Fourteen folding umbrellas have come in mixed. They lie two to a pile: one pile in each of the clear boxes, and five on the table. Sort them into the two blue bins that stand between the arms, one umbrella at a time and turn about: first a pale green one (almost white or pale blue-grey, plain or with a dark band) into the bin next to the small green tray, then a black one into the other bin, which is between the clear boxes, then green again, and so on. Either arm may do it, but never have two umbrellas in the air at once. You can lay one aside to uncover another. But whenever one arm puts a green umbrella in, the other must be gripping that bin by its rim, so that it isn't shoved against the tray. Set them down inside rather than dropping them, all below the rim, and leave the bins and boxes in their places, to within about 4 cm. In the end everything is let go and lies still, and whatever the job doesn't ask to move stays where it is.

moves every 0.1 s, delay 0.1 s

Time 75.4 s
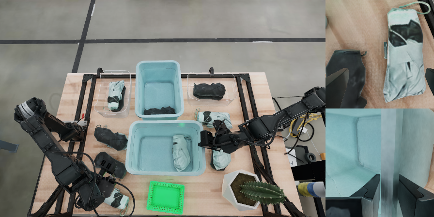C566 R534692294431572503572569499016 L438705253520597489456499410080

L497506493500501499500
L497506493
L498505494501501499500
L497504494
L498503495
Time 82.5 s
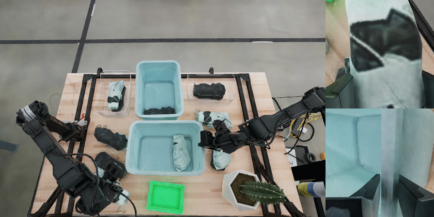C566 R534692294431572503572569499016 L444699250520597487442501419056

L505489505500503499490
L506487507500503500490
L505487506500504500490
L505489505
L503495502
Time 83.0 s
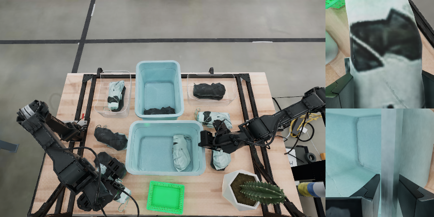C566 R534692294431572503572569499016 L446694253519597486438501422056

L501498501
hold
hold
L499498499
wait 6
L504495503499501499490
L506492505499503500490
L507489506499503500490
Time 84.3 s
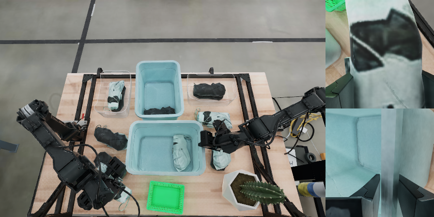C566 R534692294431572503572569499016 L448691254520597485437500422056

L506489506500503500490
L507491507500503500490
L507490508500503500490
L507491509500504500490
L507490507500504500490
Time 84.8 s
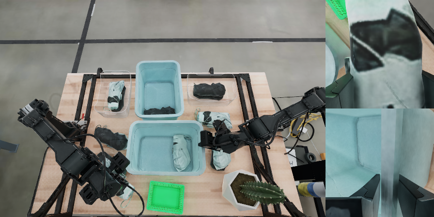C566 R534692294431572503572569499016 L451686258519597483433500426056

L507491508500504500490
L507491508500504500490
L505494505
L506495506500503500490
L508497509500503501490
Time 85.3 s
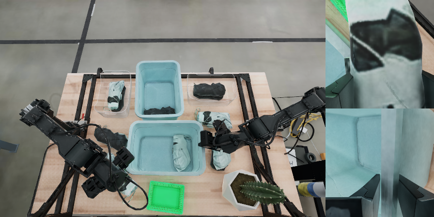C566 R534692294431572503572569499016 L454682261518597482429500430056

L510495511500504500490
L509496510500504500490
L509494509500504500490
L509495509500504501490
L509496510500504501490
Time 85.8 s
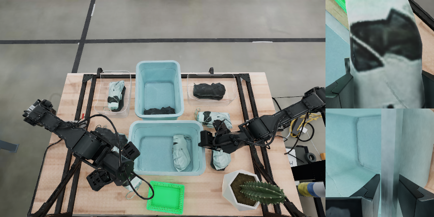C566 R534692294431572503572569499016 L459679266516597480424499435056

L507497509
L507498508500503500490
L508500509500504501490
L510500510500504501490
L510499511499504500490
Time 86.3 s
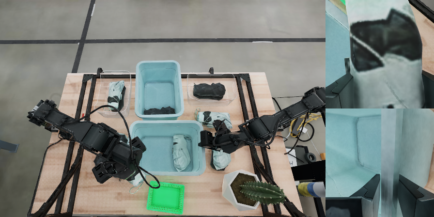C566 R534692294431572503572569499016 L464678271514597479421498439056

L510499511499504500490
L510499510499504500490
L510499510500504500490
L509500509500504500490
L508502509500504501490
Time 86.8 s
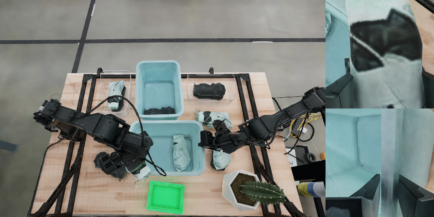C566 R534692294431572503572569499016 L469678276513596477417498444056

L508503509500504501490
L510504510500504501490
L510504511499504501490
L510504510499504500490
L509504511499504500490
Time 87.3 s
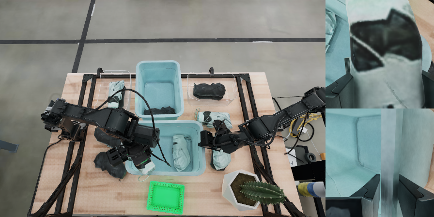C566 R534692294431572503572569499016 L473679281510596475414496450056

L509504510500505500490
L508504509500504501490
L507507507500503502490
L507510506499504502490
L508511506499505501490
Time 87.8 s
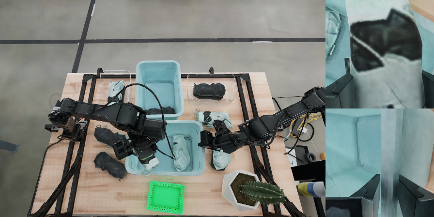C566 R534692294431572503572569499016 L477682286507596474410495456056

L508511506499505501490
L508511507500505502490
L508511507499505502490
L506512506499505502490
L505509504500504501490
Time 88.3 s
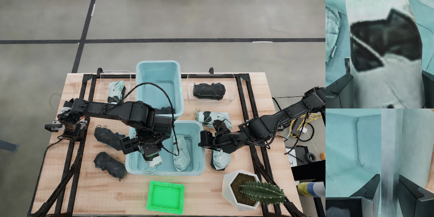C566 R534692294431572503572569499016 L481688289502596472407492464056

L504510502500504502490
L504512501499504502490
L504515501499504503490
L504515500500505502490
L504515501500505502490
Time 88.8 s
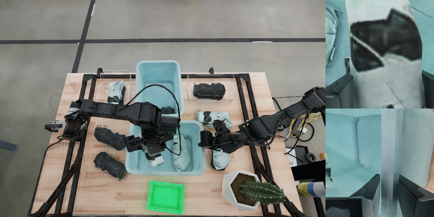C566 R534692294431572503572569499016 L483693290497596472405488471056

L503516502500505503490
L504513500500504503490
L503513500500504502490
L501514499499504503490
L500515499499505503490
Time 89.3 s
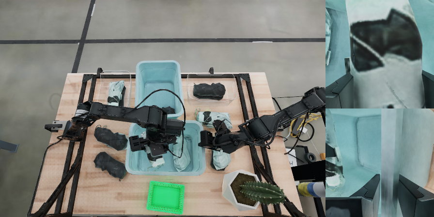C566 R534692294431572503572569499016 L485700290491596472404485478056

L501515499500505503490
L502516500500504502490
L502514500500504502490
L500514500500504503490
L499514500500504503490
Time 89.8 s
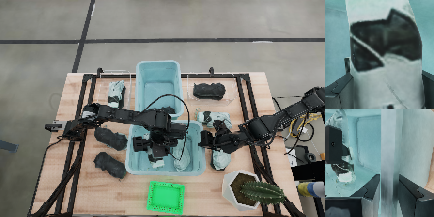C566 R534692294431572503572569499016 L486707290486595472403481485056

L499515501500504503490
L499516500500505503490
L500515499500505503490
L499511498500503502490
L498509501500502502490
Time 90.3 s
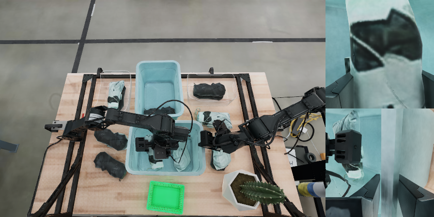C566 R534692294431572503572569499016 L485714290479594473403476492056

L497509500500503503490
L497510500500503503490
L496510499500503503490
L497509500500502502490
L497509500500503503490
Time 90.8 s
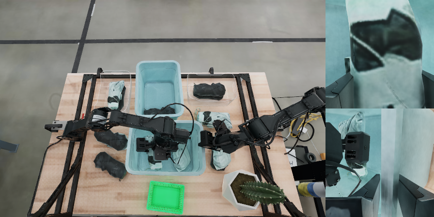C566 R534692294431572503572569499016 L484719290475593474404473496056

L498507500500502502490
L498505500
L499503500500501501490
L499505500
L499506501
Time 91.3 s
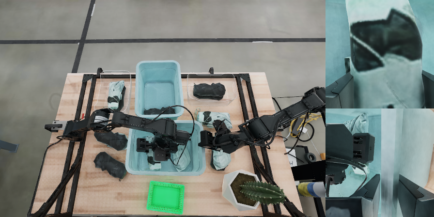C566 R534692294431572503572569499016 L484721290472593475404471499056

L498505500
L498506500500501502490
L498506500
L499506500
L498505500
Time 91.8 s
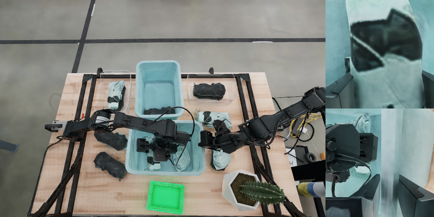C566 R534692294431572503572569499016 L483724290471592475405470499056

L499505500
L499506500
L499506500
L499504500
L499502500
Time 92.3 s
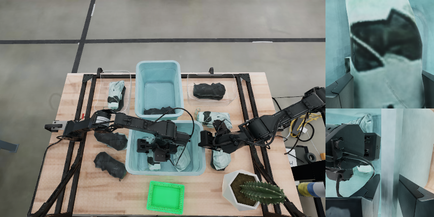C566 R534692294431572503572569499016 L483726290471592475405470499056

hold
hold
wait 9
L501500500500501500520
L501500501500501500520
L503495501500499499517
